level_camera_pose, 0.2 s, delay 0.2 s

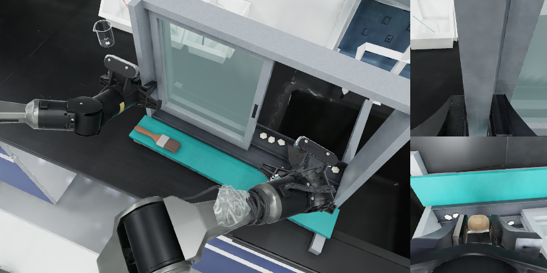R 213 670 300, 14 91 40, -86 -8 50, 26. L -122 649 567, 44 41 80, 88 0 -48, 15. Camera 817, 3 84 54, 100 -4 0
R553668325514591540414492550026 L470662392544541580588500452015

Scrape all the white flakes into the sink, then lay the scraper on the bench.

R557668308522587544414497550000 L470662392544541580588500452000
